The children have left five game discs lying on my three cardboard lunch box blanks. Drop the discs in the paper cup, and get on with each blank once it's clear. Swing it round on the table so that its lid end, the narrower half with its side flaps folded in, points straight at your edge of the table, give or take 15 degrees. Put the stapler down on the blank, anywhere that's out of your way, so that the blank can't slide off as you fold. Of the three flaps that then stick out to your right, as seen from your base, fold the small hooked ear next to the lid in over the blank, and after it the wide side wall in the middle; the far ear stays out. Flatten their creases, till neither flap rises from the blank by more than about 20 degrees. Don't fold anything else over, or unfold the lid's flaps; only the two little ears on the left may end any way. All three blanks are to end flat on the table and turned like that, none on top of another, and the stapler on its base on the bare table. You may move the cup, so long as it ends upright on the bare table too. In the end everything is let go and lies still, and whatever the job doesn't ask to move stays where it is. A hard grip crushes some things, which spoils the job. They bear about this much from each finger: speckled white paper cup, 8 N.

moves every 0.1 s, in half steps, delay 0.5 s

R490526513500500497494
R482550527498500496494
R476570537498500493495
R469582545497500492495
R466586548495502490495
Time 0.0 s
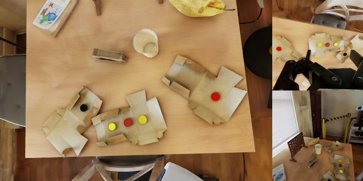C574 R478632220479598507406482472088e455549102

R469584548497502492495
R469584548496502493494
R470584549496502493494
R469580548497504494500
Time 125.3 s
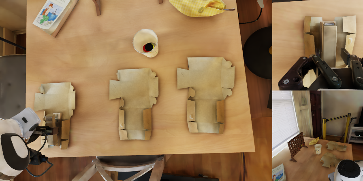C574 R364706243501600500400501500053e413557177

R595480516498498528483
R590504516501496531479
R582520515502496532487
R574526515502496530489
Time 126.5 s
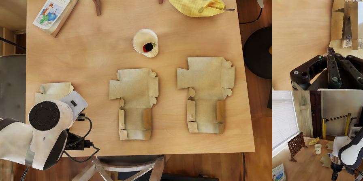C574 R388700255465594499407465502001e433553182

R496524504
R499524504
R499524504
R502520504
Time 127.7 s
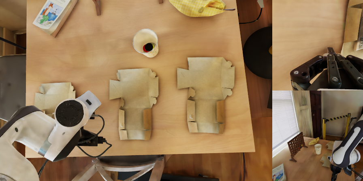C574 R390711257460591499409460501001e435560192

R470496499
R466490501
R466486501
R465484500
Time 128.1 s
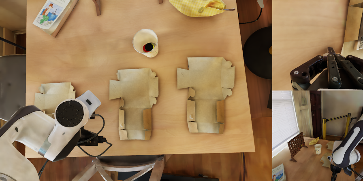C574 R390711257460591500409460500001e434560192

R463484498
R462484497
R462490497
R463494498
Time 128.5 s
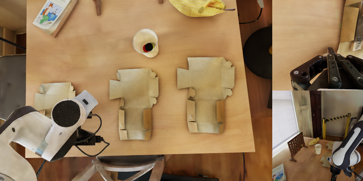C574 R386710257459591500409459499001e434560192

R466502498
R467512499
R476522499
R482530499
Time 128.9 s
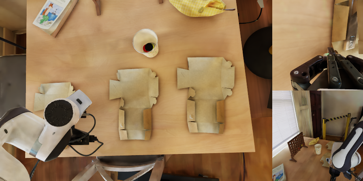C574 R380709257458591500409458499001e432560192

R489534500
R490534502
R493526502
R494522500
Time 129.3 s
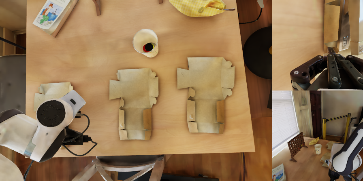C574 R376709257458591500409458499001e430561192

R496522499
R496522499
R496522499
R496522499
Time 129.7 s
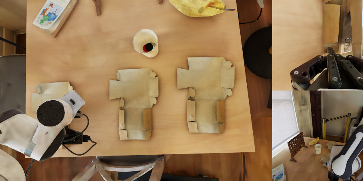C574 R375711258458591500409458499001e429563193

R500498497497502500500
R504472498497502503500
R524456504499502507500
R546444510497502511500
R568448515496500518500
R584458516495498520500
R568472504496498516500
R554486507496496513500
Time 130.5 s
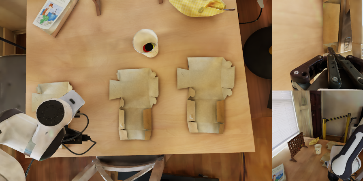C574 R375710259458591501409458500001e431562193

R534496510496496510500
R520498511496496507500
R510506518497498506500
R505514521496498504500
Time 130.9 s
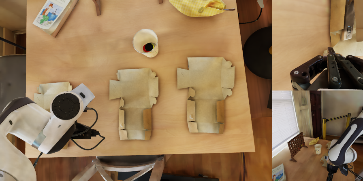C574 R386706265451587502413451501001e436561193

R503518520494496503500
R502518518494496503500
R503514511496496502500
R500514506496496502500
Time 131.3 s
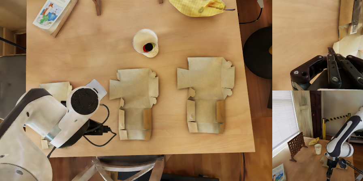C574 R391706267448586502414448500001e440561195

R497514500496496502500
R494514500494496500500
R492514500494496500500
R493512499497496500500
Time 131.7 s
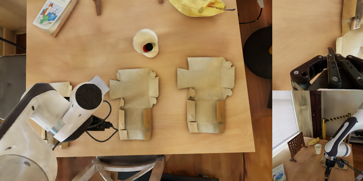C574 R391708271448585502415448501001e441563197

R494508497497496500500
R494504494497496500500
R496500493
R496500493
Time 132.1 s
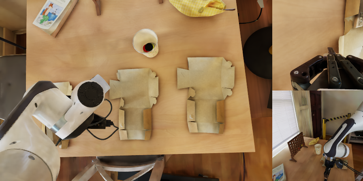C574 R391710272447585502415447501001e441565199

R496498493
R496498493
R497500494
hold
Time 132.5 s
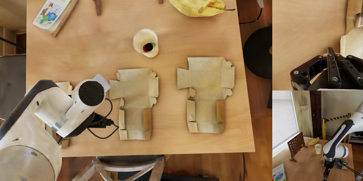C574 R390711272447585502415447501001e441566200

R504500498
R506500500
hold
hold
hold
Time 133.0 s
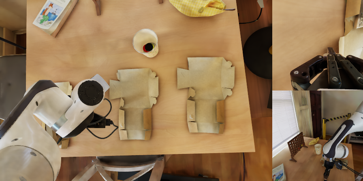C574 R389711272447585501415447500001e440566200

hold
hold
hold
R494498500
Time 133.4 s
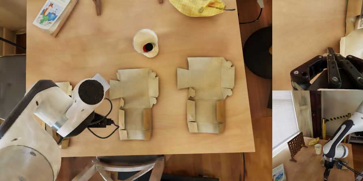C574 R390711272447585500415447500001e440566200

R489500500
R484500499
R482502499
R477502501
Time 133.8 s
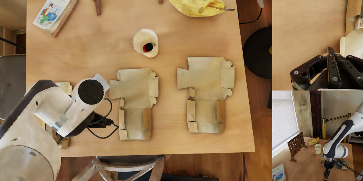C574 R390711272447585500415447500001e440566200

R476504502
R472494504
R472486504
R470480505500500497500
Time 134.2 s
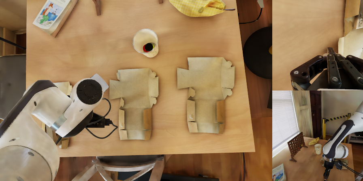C574 R388711271447585500415447500001e439566200

R469476504501500496500
R468474502503500491500
R467476499503502489500
R467482499504502484500
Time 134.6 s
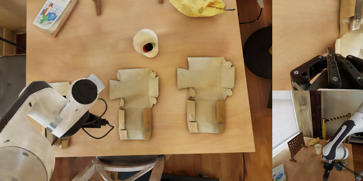C574 R385710271447585499415447500001e438566200

R468490502502502483500
R468498502504502484500
R468504505504502484500
R472512506504502487500
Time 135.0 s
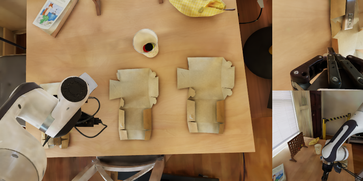C574 R380708271448585498414448500001e435566199

R473520508505502489500
R482532510505502491500
R489542512506502494500
R496548513
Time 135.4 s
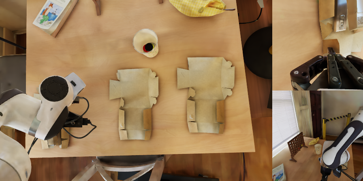C574 R373706270455589497411455500001e429565196

R498550514
R498538514
R496526513
R497526511
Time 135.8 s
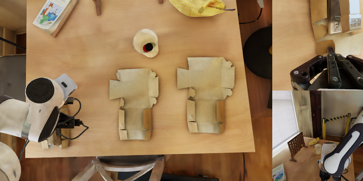C574 R369708270459591498409459500001e426566196

R497524511
R497524511
R497524511
R499496510504502487500
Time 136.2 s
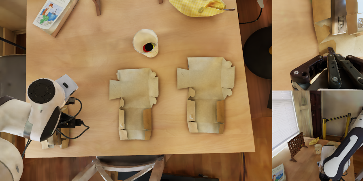C574 R369711270460591498409460500000e425568197

R500466508504502476500
R496438499505502463532
R487410482502500458532
R475404454502500458540
R471412434502502458540
R478442430501502467534
R491474437499502480525
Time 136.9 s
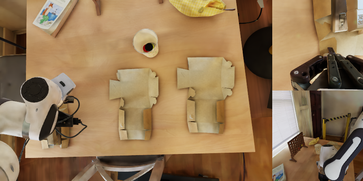C574 R369710272467594499406467500002e422567195

R503494450498502487516
R513504463497500492507
R512502467498500493500
R506500467
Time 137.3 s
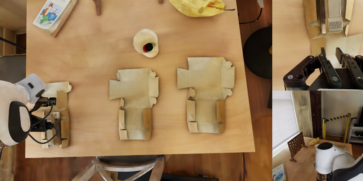C574 R363695266492600500400492499040e414561183

R502496466498498496500
R499496466
R499494469498498496500
R502494474
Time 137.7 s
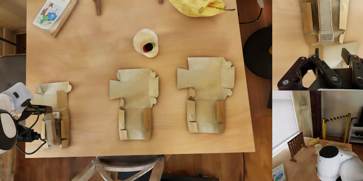C574 R362695261498600500400498500056e411559178

R504496479
R507496481
R508496483
R508496483
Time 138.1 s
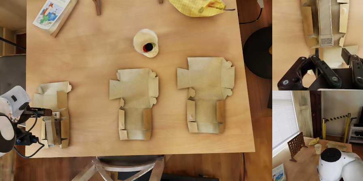C574 R361695259500600501400500500056e411559177

R507496484
R505496486
R503498489
R500498492
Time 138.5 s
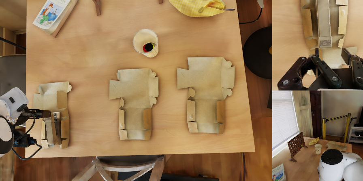C574 R361695258501600501400501501056e411559176

R498500496
hold
R496502502
R497502503
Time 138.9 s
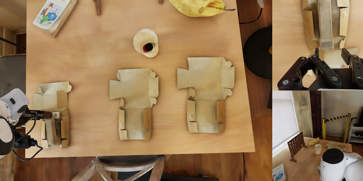C574 R362694256501600500400501501056e411558175

R497502503
R497502503
R499502504
R499502504
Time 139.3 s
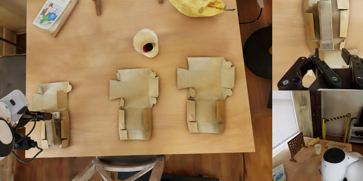C574 R362694256501600500400501500056e412557175

R499502504
R499502504
R499502504
R499502504
R499502504
R499502504
R499502504
R497502503
R497502503
R501508479500498500500
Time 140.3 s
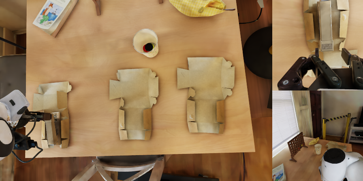C574 R362694255501600500400501500056e412557175

R505512457500494500500
R510520437500492500500
R514522427501490501500
R517528433501492501500
R515530443501494501500
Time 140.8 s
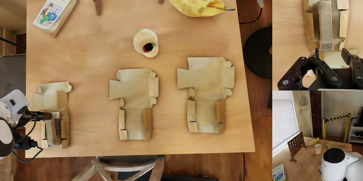C574 R362694256501600500400501500056e412557175

R513534460
R509538476
R505530486
R504520493
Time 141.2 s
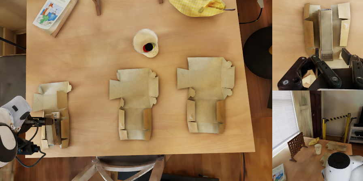C574 R362699248501600499400501495056e412557175

R503512494
R501504496
R501502496503500503460
R501502496503500503460
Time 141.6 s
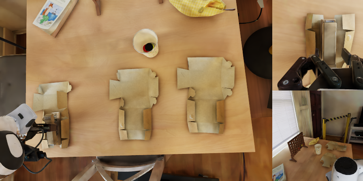C574 R364703244501600499400501494056e411557174

R503502494501500501460
R503502494501502501460
R500500494500500500467
R500498494500500500470
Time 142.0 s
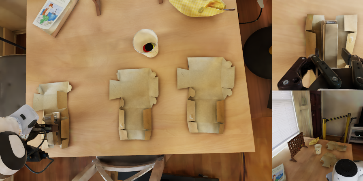C574 R364705244501600499400501493055e410558175

R500498494500500500470
R500498494500500500470
R501498496
R501498496
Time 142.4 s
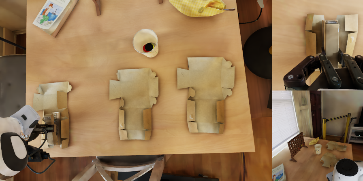C574 R364706244500600500400500494030e410558175

hold
hold
R503466500
R504436501
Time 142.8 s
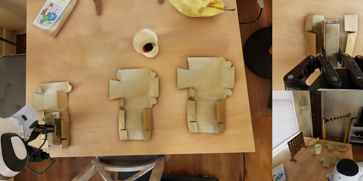C574 R364706243500600500400500494030e410558175

R527410506
R551394507
R581414511499502499490
R599440509
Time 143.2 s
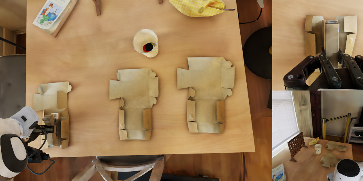C574 R364706243500600500400500493030e411558174

R609466510498502496490
R586482508
R584486513
R584486516501500499490
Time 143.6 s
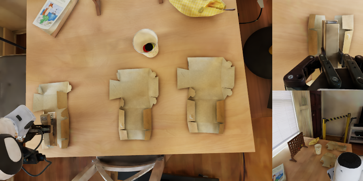C574 R366697244499600500400499494030e415554171

R593484522
R577482523
R581480525
R583480526504500501490
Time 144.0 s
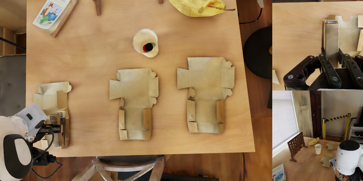C574 R381693244500600499400500496030e423549168

R593482527
R576482525
R580482526
R583482526503500500490
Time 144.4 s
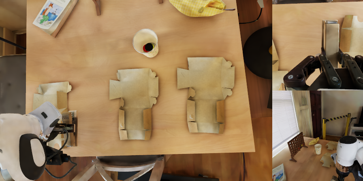C574 R393693245501600498400501497030e427548168

R593482527
R577482526
R581482528506500500490
R584482527
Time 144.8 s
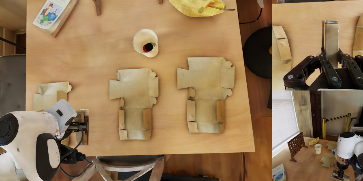C574 R404693247500600498400500498030e431547168

R596482527504500498490
R580482526
R581482528
R584482527504500498490
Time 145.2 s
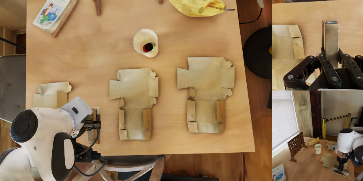C574 R415693248500600497400500499030e435546168

R590482527
R580482526
R569492524
R554502524
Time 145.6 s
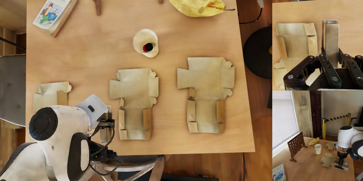C574 R426693250500600498400500500030e438546168

R544508523
R537512524
R535514525504502498490
R530514526
